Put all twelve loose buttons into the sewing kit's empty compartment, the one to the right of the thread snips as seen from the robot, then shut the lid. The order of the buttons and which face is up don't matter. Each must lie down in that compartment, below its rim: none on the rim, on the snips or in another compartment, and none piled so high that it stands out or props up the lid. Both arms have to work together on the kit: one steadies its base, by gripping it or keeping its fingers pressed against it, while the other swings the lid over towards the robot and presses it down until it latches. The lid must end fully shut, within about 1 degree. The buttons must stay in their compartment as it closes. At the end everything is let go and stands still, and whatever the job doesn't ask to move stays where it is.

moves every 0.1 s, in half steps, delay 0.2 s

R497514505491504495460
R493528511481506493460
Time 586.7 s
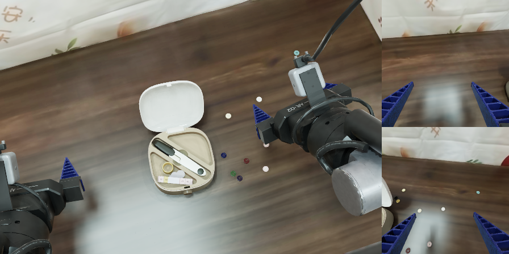C569 R543693338465560572589498545104e590656229 L439691304487557581599498517103e465657186

R485536519475508491460e492498575
R488542522472512488460e495492588
R487538519476508489463
R488532515479506492479
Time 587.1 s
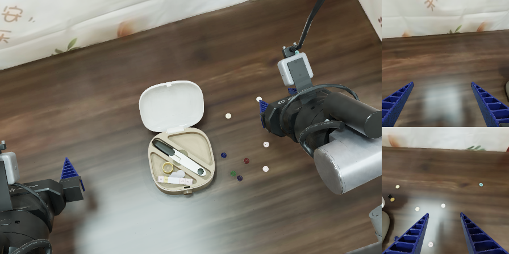C569 R542700340473572564592500539050e587656238 L439691304487557581599498517103e465657186

R493528512481506493493e498484562
R495514509491504495500e519484546
R498512508493502496500
R495516505490502497500
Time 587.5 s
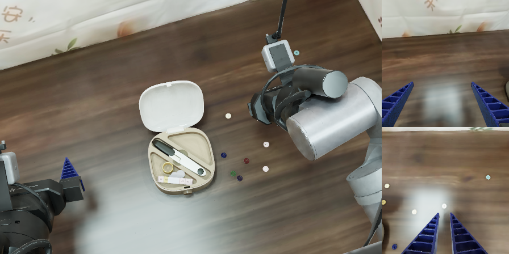C569 R540706343480582554594500534021e584654251 L439691304487557581599498517103e465657186

R496514507490502497500
R497512505492504498500e508486533
R497510505492504498500e510484534
R497512505493500496500
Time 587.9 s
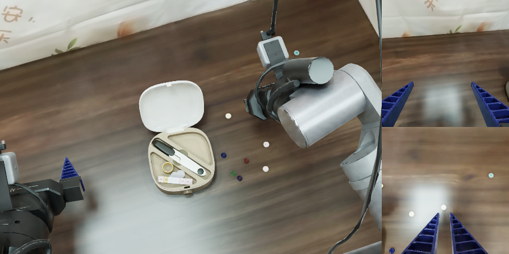C569 R539709344483585549595501533021e584652257 L439691304487557581599498517103e465657186

R495512505493502496500
R498508501
Re509492513
Re512494509
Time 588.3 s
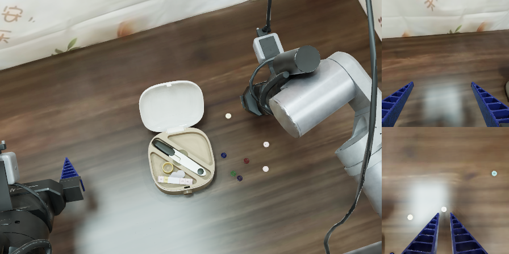C569 R539712345485588545595500531021e584650262 L439691304487557581599498517103e465657186

hold
hold
hold
hold
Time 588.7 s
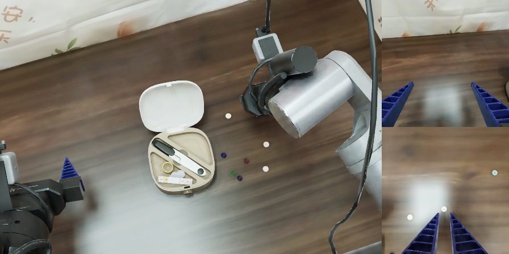C569 R539712344486588545595500531021e585649263 L439691304487557581599498517103e465657186

hold
R499510502
R499518504
R499520502
R498516499
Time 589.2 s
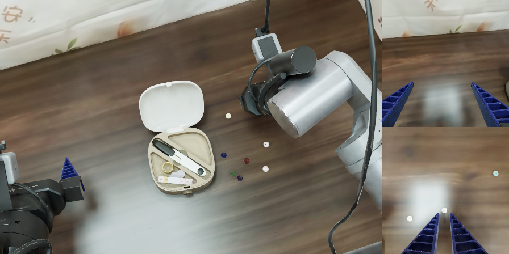C569 R539713345486588545595500531021e585649263 L439691304487557581599498517103e465657186

R498514499e508494508
R498514499e510494509
R502510501
R499508498
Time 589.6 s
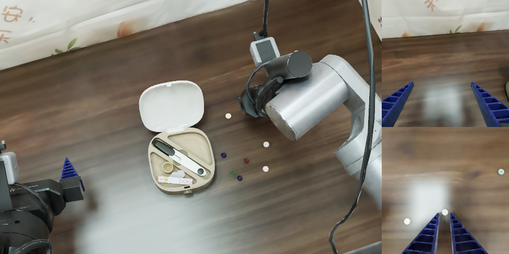C569 R538716345486588545595500531021e585649264 L439691304487557581599498517103e465657186

R498506499
R498508499
R498504499
R501504498
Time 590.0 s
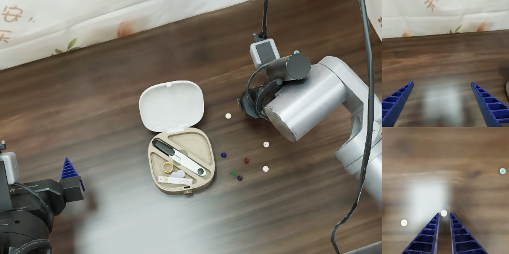C569 R538718345486588545595500531021e585648264 L439691304487557581599498517103e465657186

R501504496
R501504496
R501502496
R501502496
R501502496
R501502496
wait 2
R501502498498500501485
R501502498498500501485
R502502501500500500494
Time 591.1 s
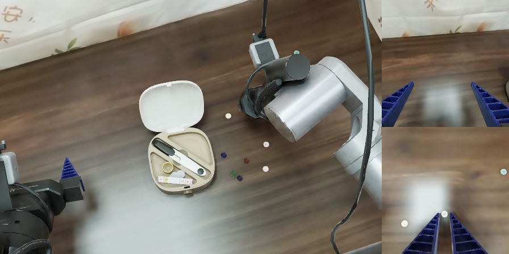C569 R538718345485588545595500531017e585648264 L439691304487557581599498517103e465657186

hold
R485482486500494500500
R470464473500490500500
R475470487502494501500
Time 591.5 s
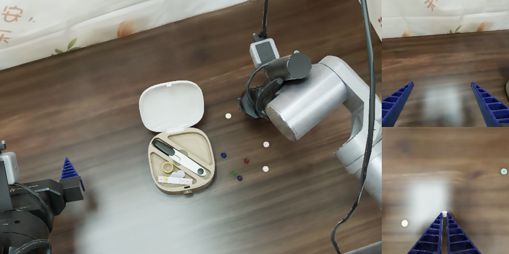C569 R538717344485588544595500532009e585648265 L439691304487557581599498517103e465657186

R489488501e506494508
R497496505e508494508
R498492508
R497494505
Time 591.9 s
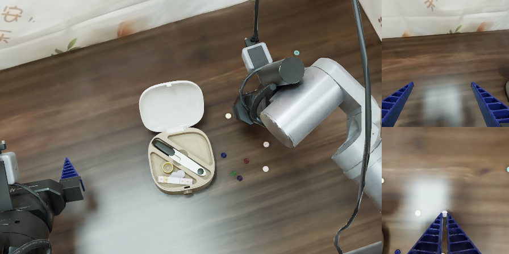C569 R535714341484589543594500534009e586648264 L439691304487557581599498517103e465657186

R497494505
R498496506
R499496504
hold
hold
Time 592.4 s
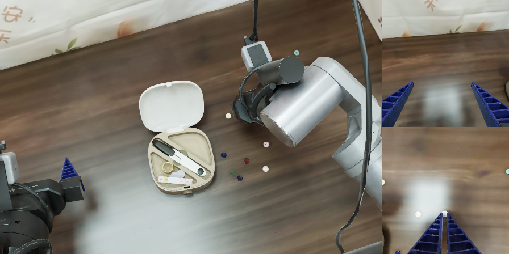C569 R534714342484588544594500535009e586648265 L439691304487557581599498517103e465657186

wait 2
R481488485500494500500
R463476469500488500500
R449474457499484502500
R446478452499482502500
R446478452500482500500
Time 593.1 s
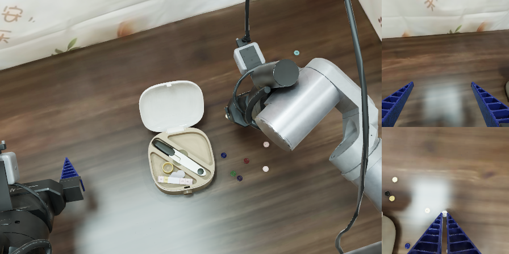C569 R530710338481588543592500539009e586648264 L439691304487557581599498517103e465657186

R445482452500484500500
R445484456500484500500
R453484460500484500500e493496511
R466488472500488500500e498492514
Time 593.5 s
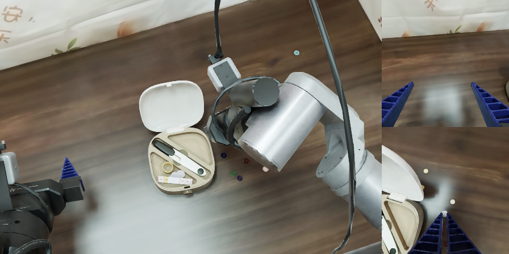C569 R519706329476588540587501550009e584649263 L439691304487557581599498517103e465657186

R473494478501490498500
R475498479500492500500
R477498479500494500500
R481498485500494500500
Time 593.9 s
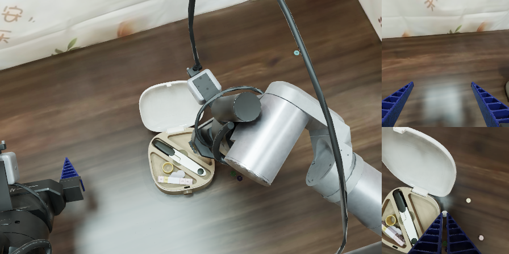C569 R512704323473588538582501557009e582649264 L439691304487557581599498517103e465657186

R483498487e501494511
R486498490500496500500e505492514
R490498491
R488500491500496500500
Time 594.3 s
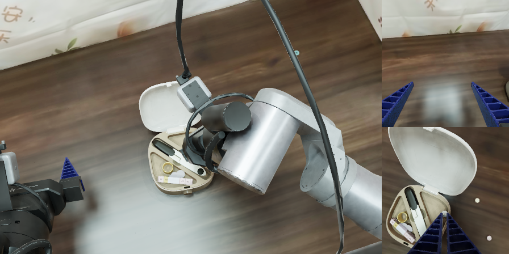C569 R508704320472588537581501559009e581648265 L439691304487557581599498517103e465657186

R488500491
R490500491500496500500
R495500495e504494509
Re504494509
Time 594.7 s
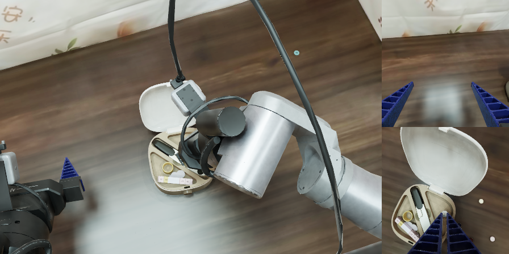C569 R506703318471588537579501561009e581648266 L439691304487557581599498517103e465657186

hold
hold
hold
R499510498
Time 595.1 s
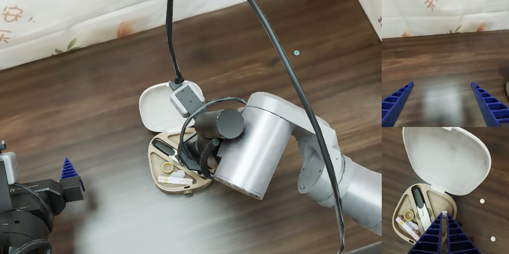C569 R506704318471588536579501561009e582647267 L439691304487557581599498517103e465657186

R499518498
R503522497
R503516497
R503510497501500498512
R502506499501500498512
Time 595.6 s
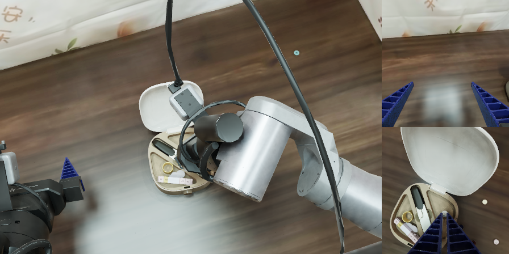C569 R506706318470588537579501562009e582648266 L439691304487557581599498517103e465657186

R524488488500500500508e529496501
R547472478e553496496
R560488470
R557508466
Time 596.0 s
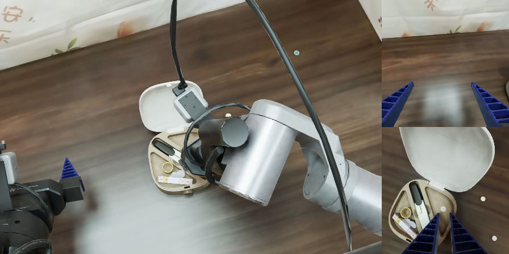C569 R509705316471588537579500562020e585648265 L439691304487557581599498517103e465657186

R554516467
R529508483
R516518488
R512526487
